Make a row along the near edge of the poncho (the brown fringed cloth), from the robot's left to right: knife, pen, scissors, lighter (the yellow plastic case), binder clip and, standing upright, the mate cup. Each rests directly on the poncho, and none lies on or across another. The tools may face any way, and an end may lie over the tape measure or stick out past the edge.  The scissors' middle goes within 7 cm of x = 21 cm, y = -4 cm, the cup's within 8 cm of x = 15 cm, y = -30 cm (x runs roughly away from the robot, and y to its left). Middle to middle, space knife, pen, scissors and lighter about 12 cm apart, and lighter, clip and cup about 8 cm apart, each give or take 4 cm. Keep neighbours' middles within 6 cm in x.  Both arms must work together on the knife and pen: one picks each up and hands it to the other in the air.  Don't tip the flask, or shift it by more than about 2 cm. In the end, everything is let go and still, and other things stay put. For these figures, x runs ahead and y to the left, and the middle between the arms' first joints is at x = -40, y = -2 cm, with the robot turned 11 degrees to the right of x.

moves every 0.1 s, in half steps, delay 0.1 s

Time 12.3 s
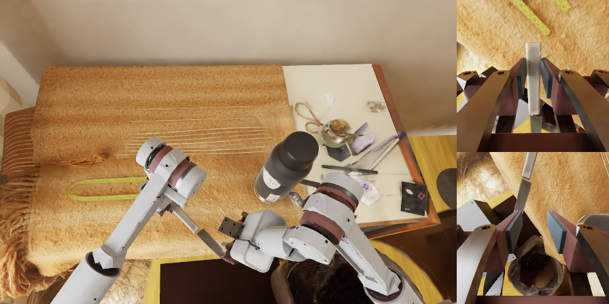C565 R514654268482597515545495589033e595623227 L480674288500600500569500572018e444620213

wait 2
L486502505e494504497
L444508517500498498490e482512494
L391518527502496496490e467522491
L341530528502494496490e453530486
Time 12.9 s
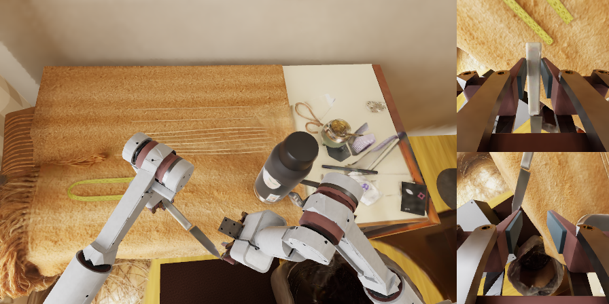C565 R514654268482597515545494589033e595623227 L472674290501600500569499572018e442621213

L304538519500490498490e447530483
L285542501500488500490e445530481
L287544481498490500490e448528477
L308540467498490502490e454524480
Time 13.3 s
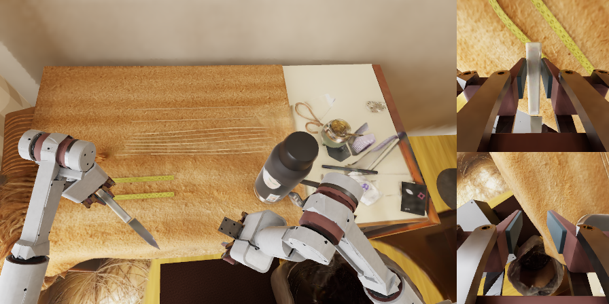C565 R514654268482597515545494589033e595623227 L426684292502600501565498576018e431627209

L349532463498490502490e463518483
L410522472e479512488
L465508489e492504495
L494500497
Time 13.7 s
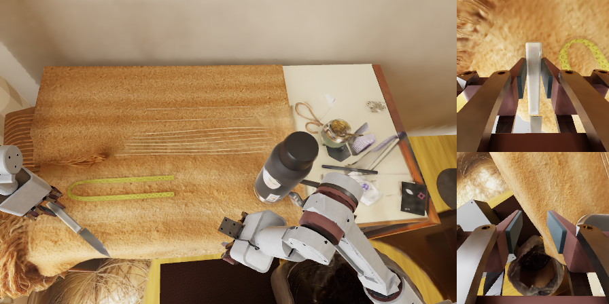C565 R514654268482597515545494589033e595623227 L404688287500600499561500579018e425630206

hold
hold
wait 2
L500510500
L500522502
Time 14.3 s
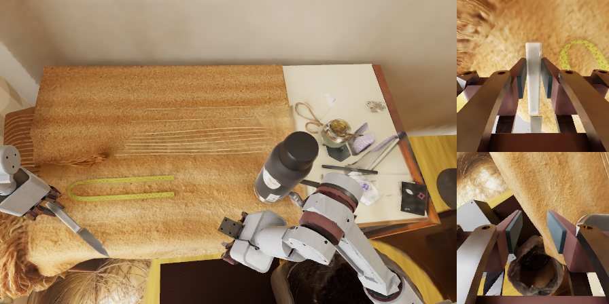C565 R514654268482597515545494589033e595623227 L404689287501600500561500579018e425631206

L500520502
L500514498
L500506498500500502521
L500502500500500502521
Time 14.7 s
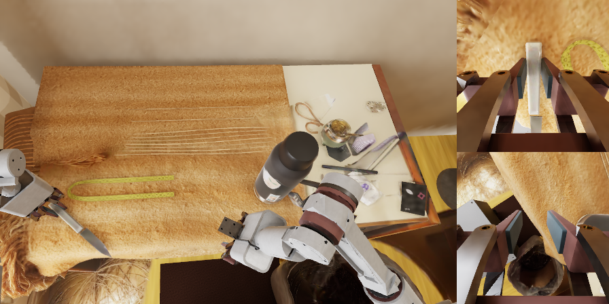C565 R514654268482597515545494589033e595623227 L404692287500600500562500579019e425631205

L500500500500500500518
L500500500500500500505
hold
hold
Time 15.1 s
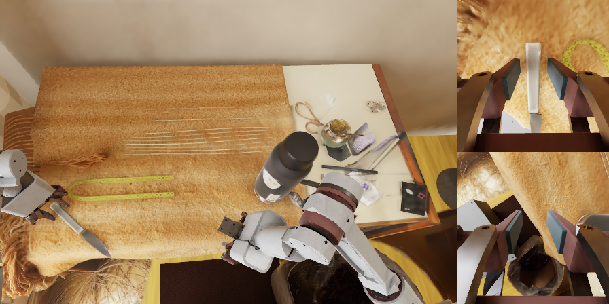C565 R514654268482597515545494589033e595623227 L404692287500600500562500579037e425631205

hold
L500476500
L500452500
L533434495
L568426486e528498502
L584424485e534498503
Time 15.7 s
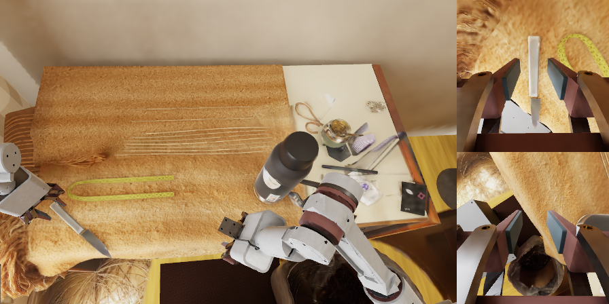C565 R514654268482597515545494589033e595623227 L411679285500600500561501579037e429630207

L580424483
L549456492
L516488499
hold
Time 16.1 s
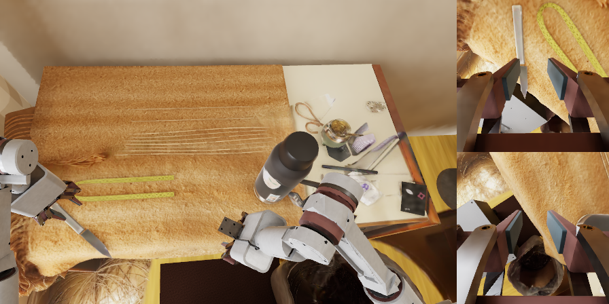C565 R514654268482597515545494589033e597624226 L421669283500600500562500579037e434629207

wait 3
R524504506498500502500e516510497
R587520518492498505500e564536486
R668542525487498507500e617564466
R731554522489502507500e654576443
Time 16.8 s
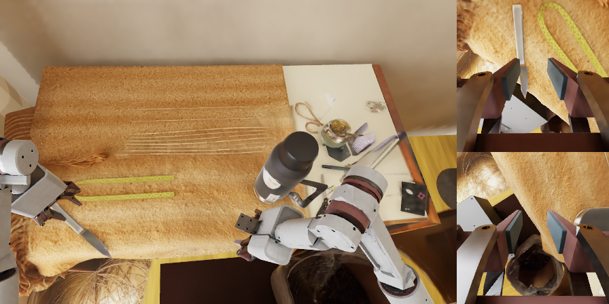C565 R532658271479597510542500591033e608629222 L421670283500600500562500579037e434629207

R752552510493502505500e661570428
R729542496e641550426
R654526489e591528448
R563512494e536510479
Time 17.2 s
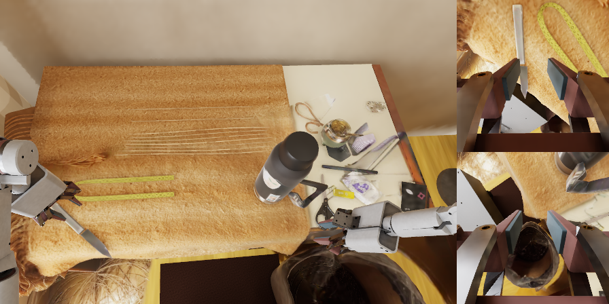C565 R573666271477597507543504590033e632640212 L421670283500600500562500579037e434629207

R510502499
hold
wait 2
R503502506500498498500e500498504
R508508523500496498500e501492510
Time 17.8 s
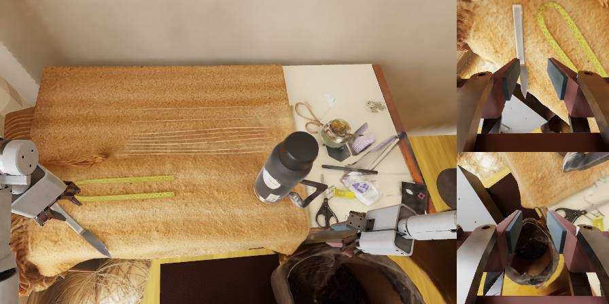C565 R578667271477597507543504590033e636641210 L421670283500600500562500579037e434629207

R516514546500492498500e505484516
R526518567502488498500e508476523
R539524584504486498500e512470527
R552530593504484498500e513464531
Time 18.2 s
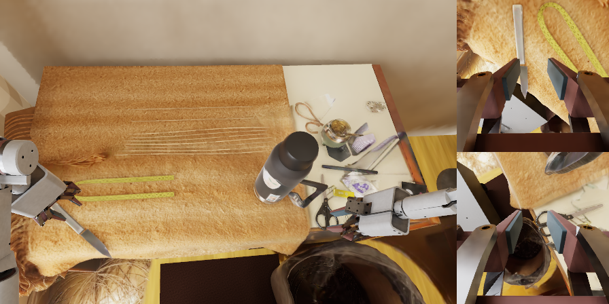C565 R582671284477597507534502594033e637636214 L421670283500600500562500579037e434629207

R566532598502484496500e513458535
R578534599505486494500e513454537
R590534596505486494500e515454533
R599534587505486492500e515452531
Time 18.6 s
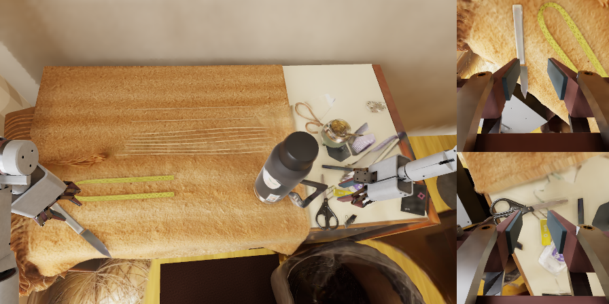C565 R595678303479598507523498597033e640629220 L421670283500600500562500579037e434629207

R603530579505486492500e515454529
R603530565505488492500e514458525
R596524551505490494500e512464519
R583518537503492494500e511470515
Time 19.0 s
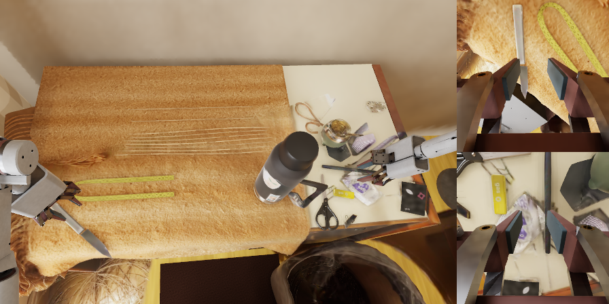C565 R619685320484598509511492599033e643619226 L421670283500600500562500579037e434629207

R562512526503496494500e509476513
R537506513e505486507
R514504503e502494502
hold
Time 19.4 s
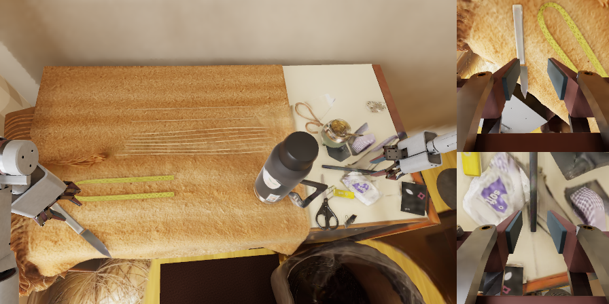C565 R627687323486599510509491599033e644616228 L421670283500600500562500579037e434629207

hold
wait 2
R504510500e500500500
R512528499e500506496
R512532497e500508496
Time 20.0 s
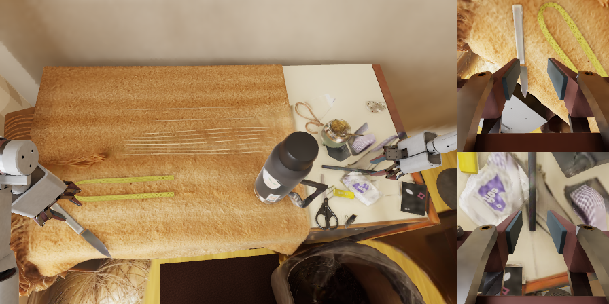C565 R628688323486598511509490599033e644616228 L421670283500600500562500579037e434629207

R506518497e500504498
R502504498
hold
hold
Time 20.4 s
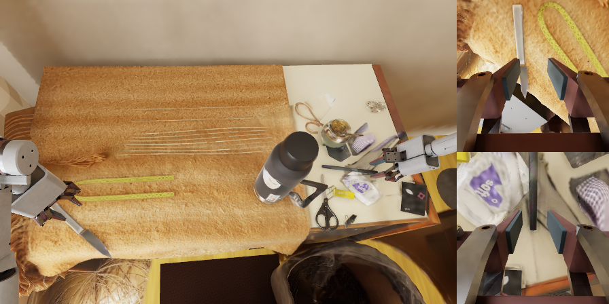C565 R629692323486598511509490599033e644616228 L421670283500600500562500579037e434629207

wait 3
R500502500
R500504500
R500506500
R500506500
R500504500
R500504500
R500506500e486506499
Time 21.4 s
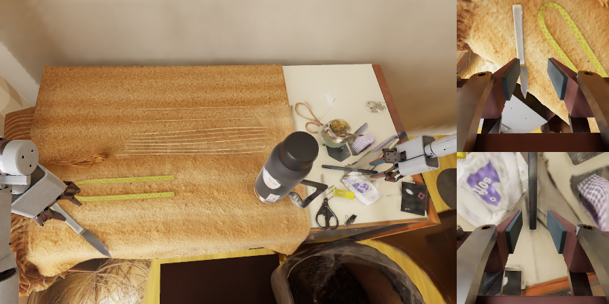C565 R630692323486598511509490599033e644617228 L421670283500600500562500579037e434629207

Re486506501
R494502499
R498504500
R500506500
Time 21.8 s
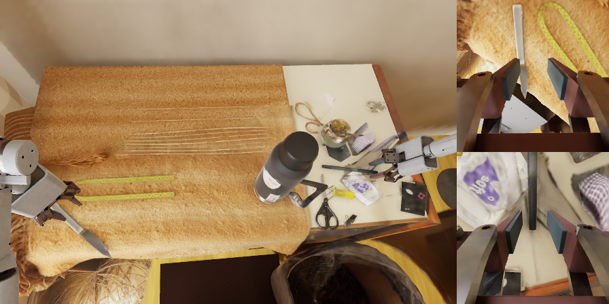C565 R630694323487599511509490599033e642617228 L421670283500600500562500579037e434629207

R500506500
R500504500
R500504500
R500506500
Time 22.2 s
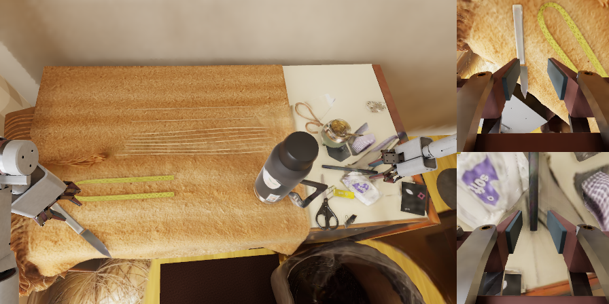C565 R630694323486599511509491599033e642618228 L421670283500600500562500579037e434629207

R500500500
R500500500
R500502498
R500498498
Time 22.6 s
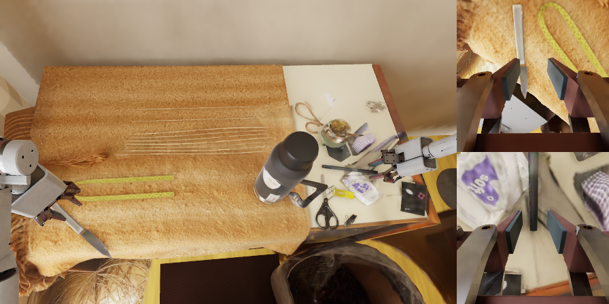C565 R630694323486598511509491599033e642618228 L421670283500600500562500579037e434629207

R500496498
hold
hold
hold
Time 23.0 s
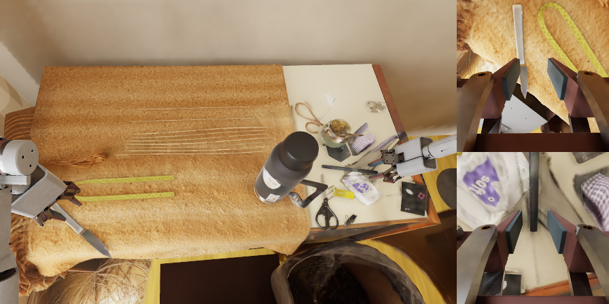C565 R629694323486598511508490599033e642618227 L421670283500600500562500579037e434629207

hold
R500502502
hold
R498500500500502500467
R500500500500500500467
R500500502500500500479
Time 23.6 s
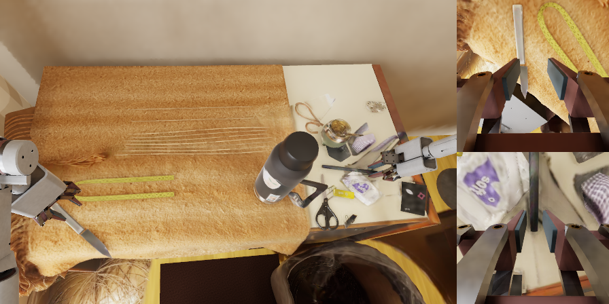C565 R629694323486598511509491599016e642618227 L421670283500600500562500579037e434629207

R500500502500500500491
R500500500500500500491
R500500500500500500491
R500478500
R500456500
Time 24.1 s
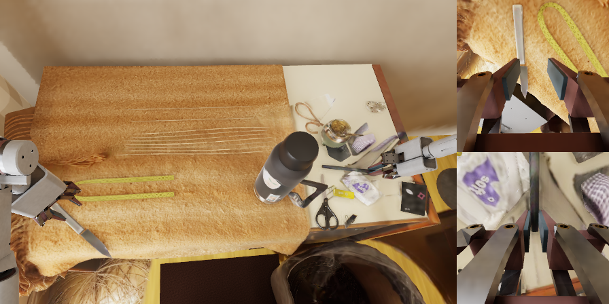C565 R629693322486599510509491599010e644618227 L421670283500600500562500579037e434629207

R496434474500502500491
R493418443500504500491
R496416433500504500491
R496416433500504500491e521530468
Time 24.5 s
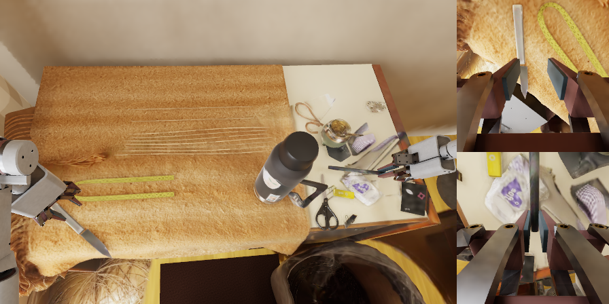C565 R628677313487599510511492599011e648621223 L421670283500600500562500579037e434629207

R496414433502504500491e512524475
R492416433502504502491
R494416435500504500491
R494414435500504500491
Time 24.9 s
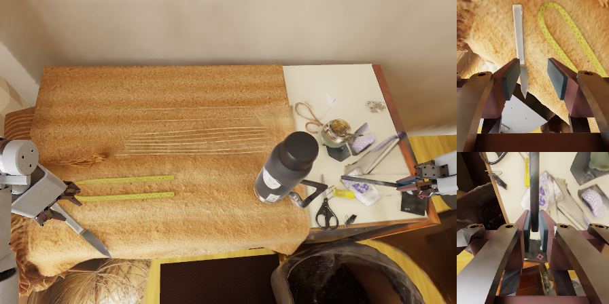C565 R626659298487599510514492599011e652624218 L421670283500600500562500579037e434629207

R492414435502504500491
R492414437502504500491
R495450465
R501486494
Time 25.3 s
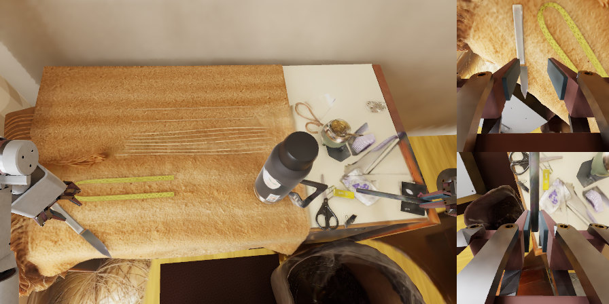C565 R625643286486598511517491598011e654624218 L421670283500600500562500579037e434629207

Re492502503
Re490504503
hold
hold
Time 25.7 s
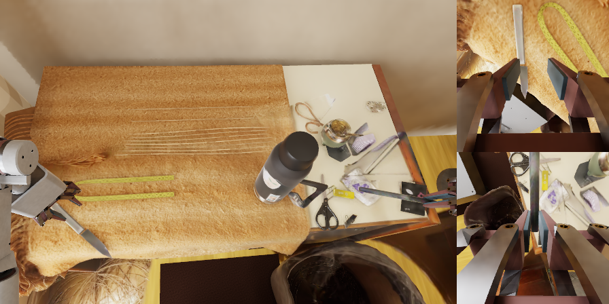C565 R625643287487598511517491598011e653624218 L421670283500600500562500579037e434629207

hold
hold
R468502499498500498491e481500510
R386504492495496493491e437498533
R299504474491488487491e387492552
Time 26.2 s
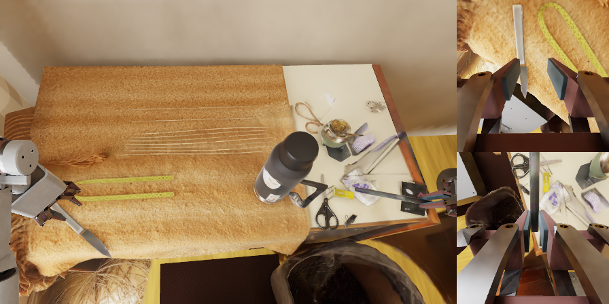C565 R615644286489599509517493598011e646623221 L421670283500600500562500579037e434629207

R253496456496484480491e352482559
R258488440502484476491e345474553
R303484434506484478491e364470536
R378486453505488484491e410478520
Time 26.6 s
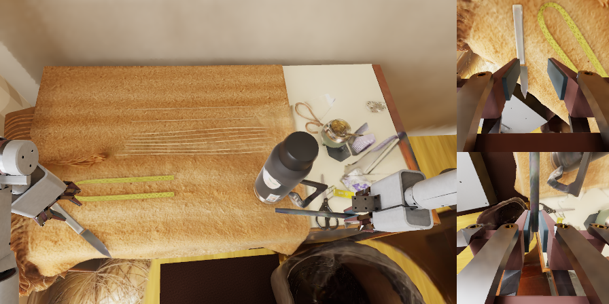C565 R573643276502600507508493599011e624620230 L421670283500600500562500579037e434629207

R451494482503496492491e461490507
R490498497
hold
hold
